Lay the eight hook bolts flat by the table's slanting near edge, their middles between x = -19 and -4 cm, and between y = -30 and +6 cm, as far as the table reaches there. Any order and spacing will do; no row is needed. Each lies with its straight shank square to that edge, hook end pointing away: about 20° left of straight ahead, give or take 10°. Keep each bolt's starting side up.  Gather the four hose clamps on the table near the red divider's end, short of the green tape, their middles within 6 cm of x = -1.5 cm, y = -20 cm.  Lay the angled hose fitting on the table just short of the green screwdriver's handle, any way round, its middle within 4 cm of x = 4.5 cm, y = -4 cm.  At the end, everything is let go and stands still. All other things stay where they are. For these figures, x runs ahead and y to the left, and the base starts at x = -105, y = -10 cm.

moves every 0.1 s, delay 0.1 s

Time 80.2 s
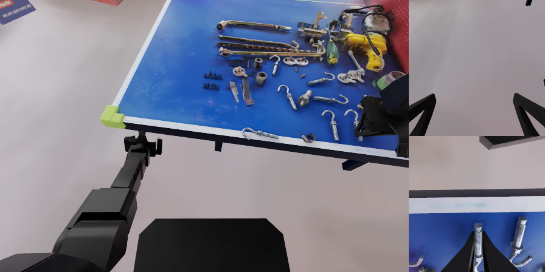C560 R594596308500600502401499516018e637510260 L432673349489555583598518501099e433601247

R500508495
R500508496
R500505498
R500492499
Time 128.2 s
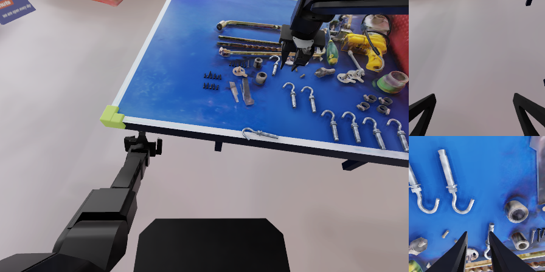C560 R554586361499600500404499529027e590501306 L432673349489555583598518501099e433601247

R496497519501503500500
R498498521500504500500
R495501516500503500500
R496503512
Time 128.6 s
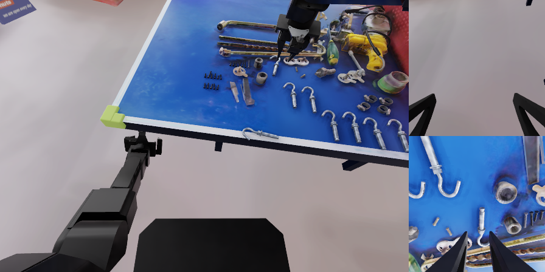C560 R554584367498600501406498533027e586502308 L432673349489555583598518501099e433601247

R499504507
R500505504
R501508501
R501512499
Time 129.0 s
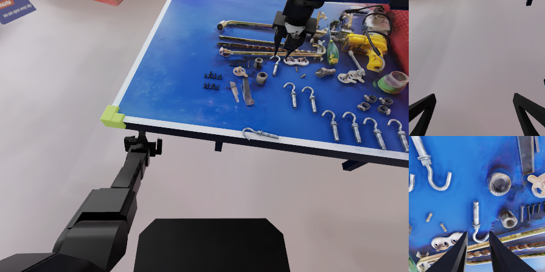C560 R553585369497600501406497535027e584503309 L432673349489555583598518501099e433601247

R500512499
R499509499
R499505499
R500502500
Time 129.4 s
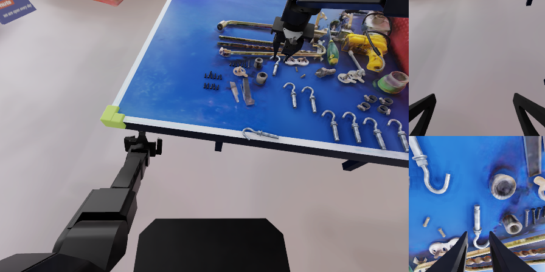C560 R553588369498600500406498535027e583504309 L432673349489555583598518501099e433601247

R500502499
R500502500
R500502499
R499502499
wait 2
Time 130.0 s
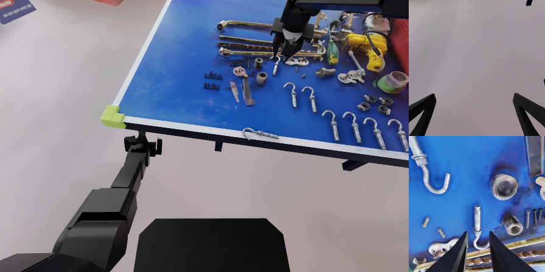C560 R553588369498600500406498534027e583505309 L432673349489555583598518501099e433601247

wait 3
R501509500
R502518501500499500500
R502522500
R502518500
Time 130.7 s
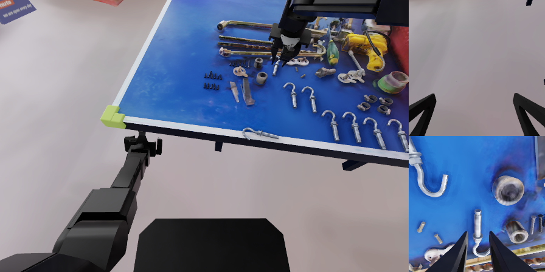C560 R554595369499600499406499533027e582508310 L432673349489555583598518501099e433601247

R501510502
R501506502
R501505502
R501505502
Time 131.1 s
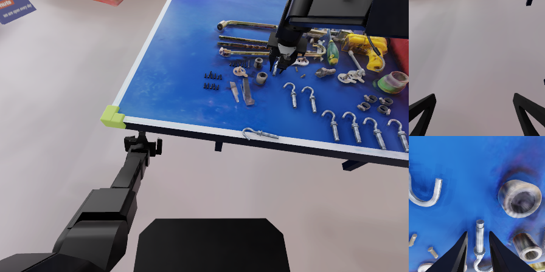C560 R554598369499600499406499533027e582511310 L432673349489555583598518501099e433601247

R501503502500500499472
R502503501500500499472
R499502499500500500486
R499502498500500500492
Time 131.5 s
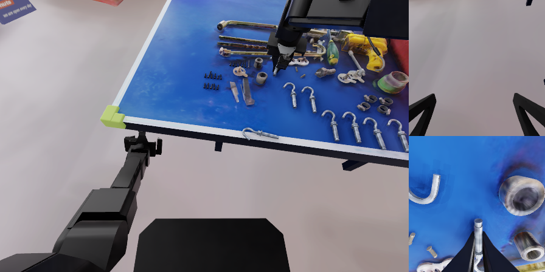C560 R554598369499600500406499534009e581511310 L432673349489555583598518501099e433601247

R499502499500500500492
R500502499500500500492
R500489499
R499477499
R499465500
R499455505
R501465506
